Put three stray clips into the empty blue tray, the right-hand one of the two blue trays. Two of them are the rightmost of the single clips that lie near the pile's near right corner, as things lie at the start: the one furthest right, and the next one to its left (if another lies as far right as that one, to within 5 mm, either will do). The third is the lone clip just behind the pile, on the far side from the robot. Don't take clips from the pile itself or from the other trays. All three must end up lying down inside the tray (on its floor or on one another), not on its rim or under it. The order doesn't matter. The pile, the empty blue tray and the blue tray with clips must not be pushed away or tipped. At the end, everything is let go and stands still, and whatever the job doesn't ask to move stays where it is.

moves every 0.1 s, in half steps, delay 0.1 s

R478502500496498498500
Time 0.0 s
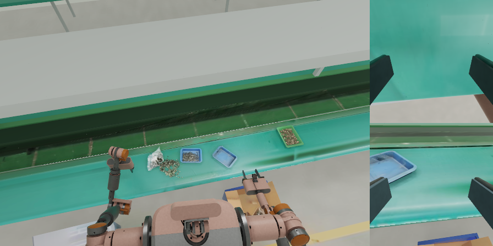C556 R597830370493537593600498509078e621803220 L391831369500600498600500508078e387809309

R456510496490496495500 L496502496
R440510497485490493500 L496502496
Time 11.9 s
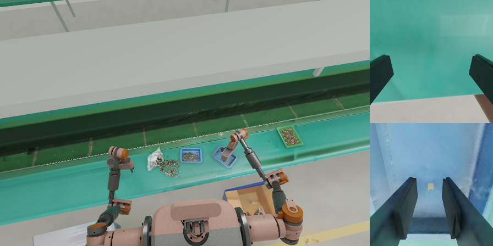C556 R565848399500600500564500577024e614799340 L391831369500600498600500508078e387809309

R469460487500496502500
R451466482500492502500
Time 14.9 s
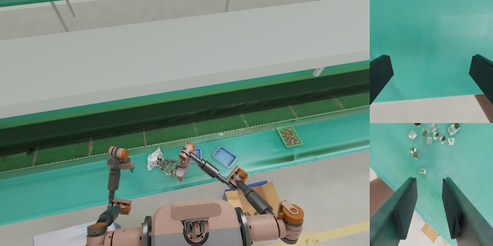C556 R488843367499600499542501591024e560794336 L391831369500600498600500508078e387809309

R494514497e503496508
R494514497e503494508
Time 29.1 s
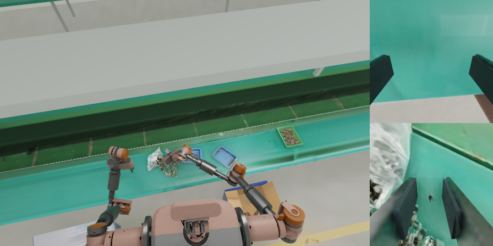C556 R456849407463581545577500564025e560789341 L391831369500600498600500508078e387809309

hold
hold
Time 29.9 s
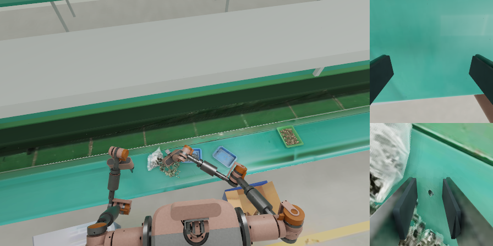C556 R457849406463582544577500564025e561790340 L391831369500600498600500508078e387809309

hold
hold
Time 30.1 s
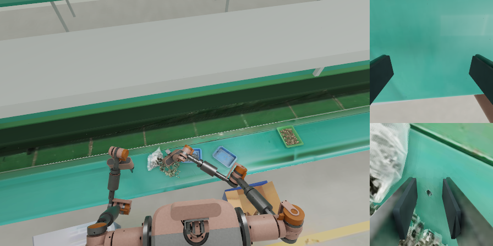C556 R457849406463582544577500564025e561791340 L391831369500600498600500508078e387809309

R498500502
R494500505
R496500504
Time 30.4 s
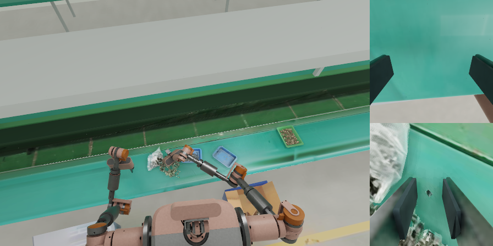C556 R457849407463582544577500563025e560791340 L391831369500600498600500508078e387809309

hold
hold
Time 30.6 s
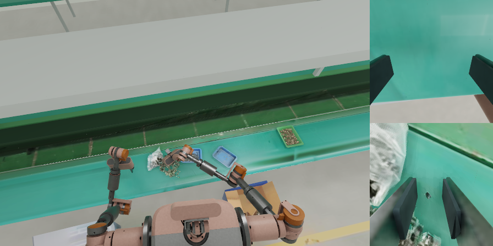C556 R457849407463582544577500563025e560790340 L391831369500600498600500508078e387809309

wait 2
R500502500
R500504500
R500504500
R500500500
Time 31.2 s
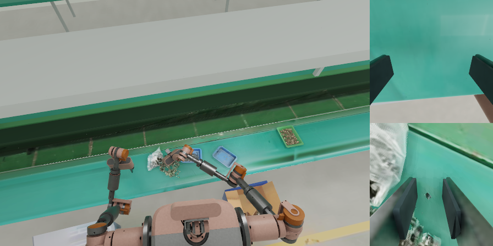C556 R457849407463582545577500563025e560790340 L391831369500600498600500508078e387809309

hold
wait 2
R500502500500500500476
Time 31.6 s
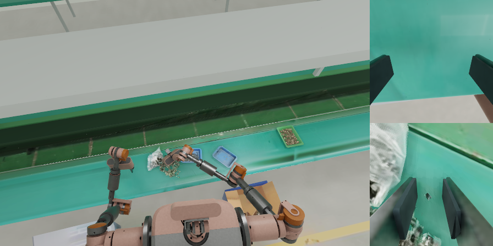C556 R457849407463582545577500563025e560790340 L391831369500600498600500508078e387809309

R500500500500500500476
R500500498500500500493
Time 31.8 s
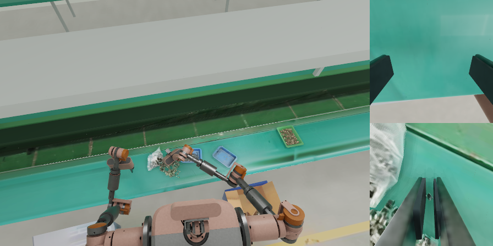C556 R457849408464582545577499564006e560790340 L391831369500600498600500508078e387809309

R500500498500500500495
R498500500500500500495
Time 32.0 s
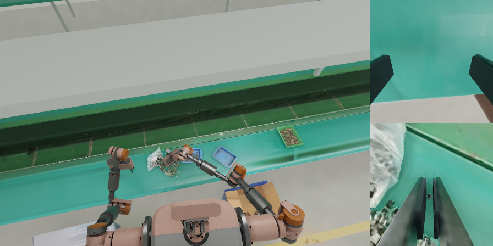C556 R457849408464582545577499564006e560790340 L391831369500600498600500508078e387809309

R498500500500500500495
R500490498
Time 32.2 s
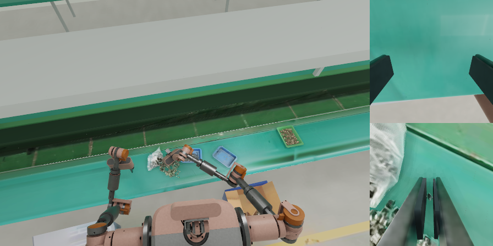C556 R457849408464582545577499564006e560790340 L391831369500600498600500508078e387809309

R500480498
R510462501
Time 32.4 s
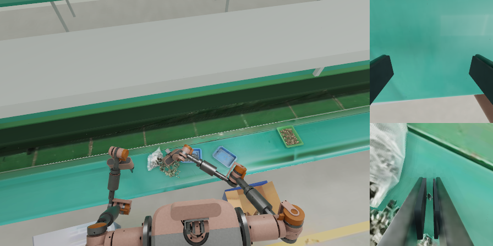C556 R457848407464582545577499564006e560790340 L391831369500600498600500508078e387809309

R520450502e514510499
R514466503e507512493
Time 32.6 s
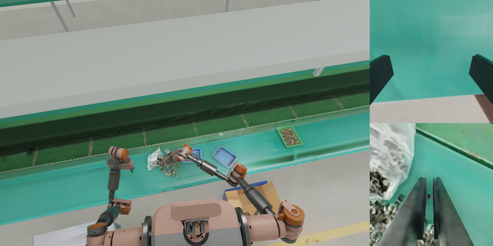C556 R458843406463582544577499564006e561790341 L391831369500600498600500508078e387809309

R504486502
hold
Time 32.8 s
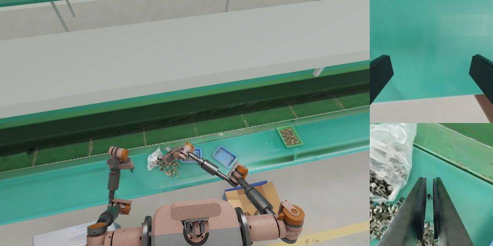C556 R458841407463581545577500564006e561791340 L391831369500600498600500508078e387809309

hold
hold
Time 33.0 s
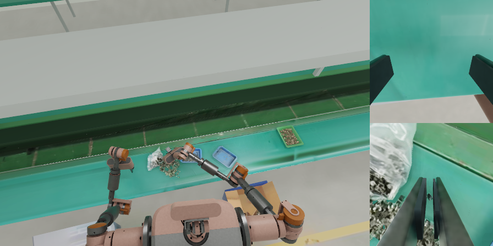C556 R458841407463581545577500564006e561791340 L391831369500600498600500508078e387809309

hold
R524494500
R546490502
R564490504
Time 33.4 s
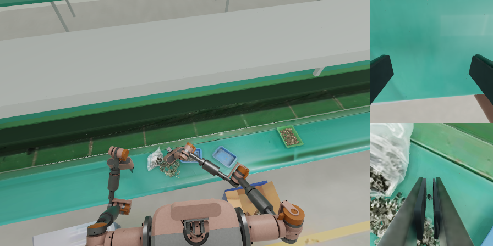C556 R462840407463581545577500564006e564792341 L391831369500600498600500508078e387809309

R570492502
R574494502
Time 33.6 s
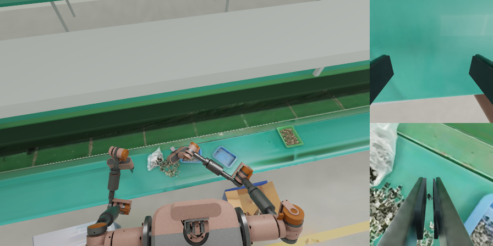C556 R468839407463581545577499564006e570794341 L391831369500600498600500508078e387809309

R574496502
R574498502
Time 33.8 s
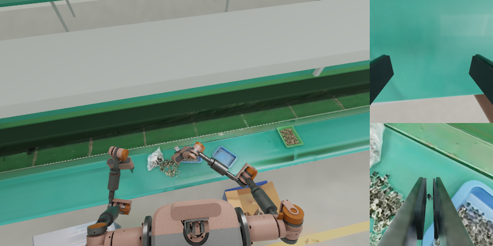C556 R475839407463581545577499564006e577797342 L391831369500600498600500508078e387809309

R574500502e559526487
R574500502e558526483
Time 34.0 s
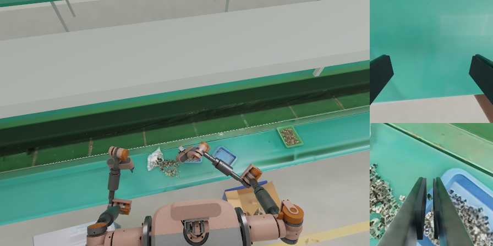C556 R483839407463581545577499564006e583799341 L391831369500600498600500508078e387809309

R574502500
R576500503
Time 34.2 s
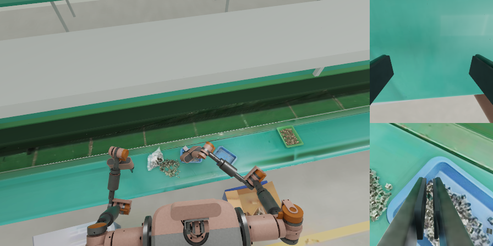C556 R492839407463581545577499564006e590802339 L391831369500600498600500508078e387809309

R576500503
R574500502
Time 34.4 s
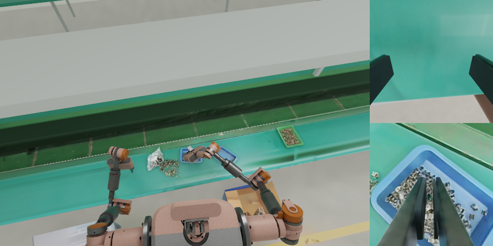C556 R498839407463581545577499564006e595803338 L391831369500600498600500508078e387809309

R574500500
R574500500
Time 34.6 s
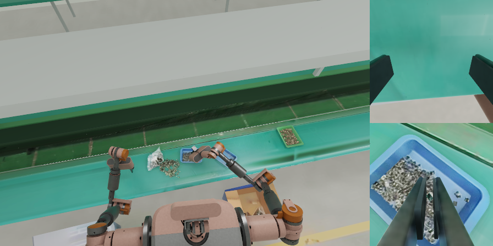C556 R507839407463581545577499564006e603804337 L391831369500600498600500508078e387809309

R576502503
R576502503e552512474
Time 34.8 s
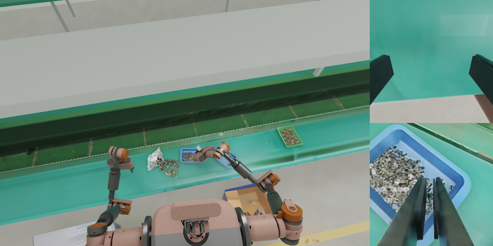C556 R514839407463582545577499564006e609805335 L391831369500600498600500508078e387809309

R576500503e551510472
R574500500
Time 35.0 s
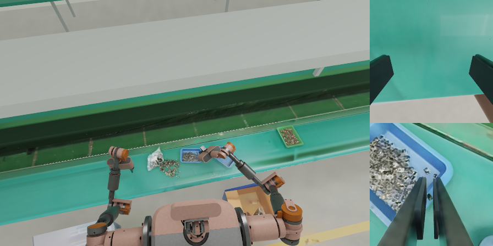C556 R520839408463582545577499564006e613805333 L391831369500600498600500508078e387809309

R574500500
R574500502
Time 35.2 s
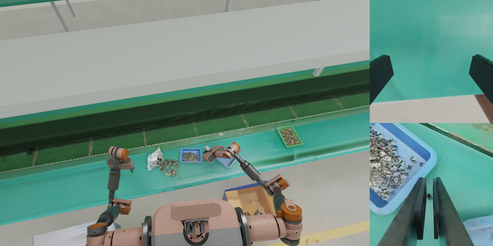C556 R529839408464582545577499564006e620806330 L391831369500600498600500508078e387809309

R576500503
R576502503
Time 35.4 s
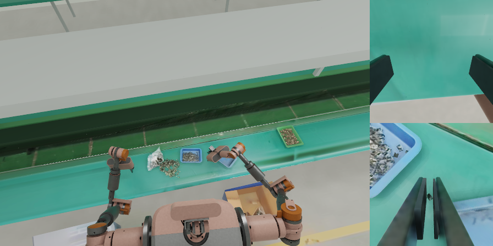C556 R535839408464582544577499564006e625805329 L391831369500600498600500508078e387809309

R574502502
R546500502
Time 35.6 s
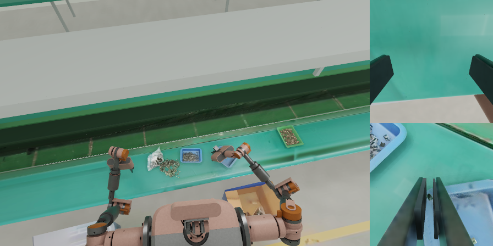C556 R542839408464582544577499564006e630805326 L391831369500600498600500508078e387809309

R538504501
R540508499
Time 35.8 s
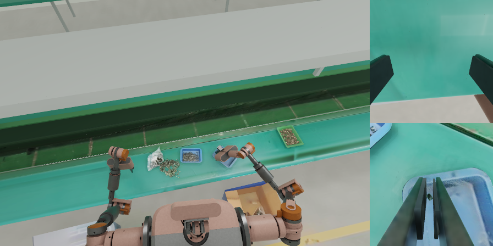C556 R547840408464582545577499564006e634804324 L391831369500600498600500508078e387809309

R544510500
R530506501e512504483
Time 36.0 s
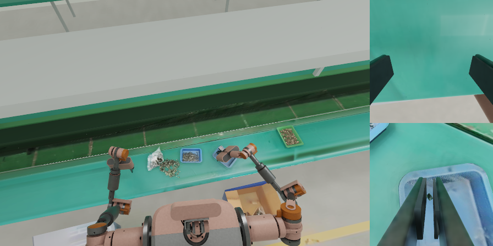C556 R552841408464582544577499564006e637804322 L391831369500600498600500508078e387809309

R516512501e503508484
R512516501
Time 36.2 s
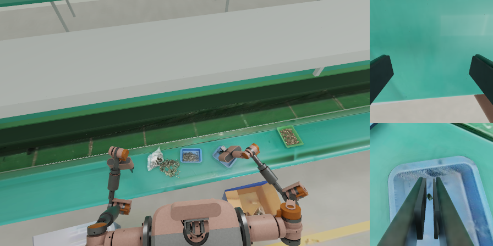C556 R554841408464582545577499564006e638804321 L391831369500600498600500508078e387809309

R510518499
R508516499
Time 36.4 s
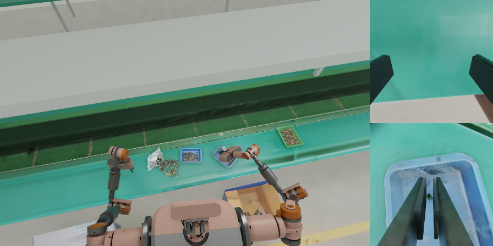C556 R554843408463582545577500564006e638805320 L391831369500600498600500508078e387809309

R508512501
R508512501
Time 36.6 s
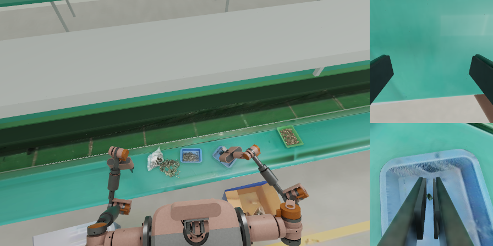C556 R555844408463582545577500564006e639805319 L391831369500600498600500508078e387809309

R508512501
R506512499
